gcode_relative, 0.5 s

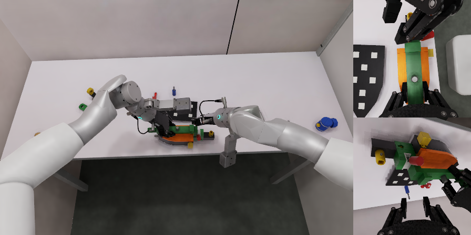R 531 -75 132, 43 40 -81, -42 88 21, 30. L 513 17 83, 0 -49 -87, -100 0 0, 26. Camera 147 -7 867, 47 1 -88, 0 -100 -1

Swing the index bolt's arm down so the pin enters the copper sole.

T1 G91 G1 X-53.5 Y-2.4 Z-3.4 A-12.8 B10.3 C-20.5 S28.5
T2 G91 G1 X0.0 Y0.0 Z0.0 A0.0 B0.0 C0.0 S0.0
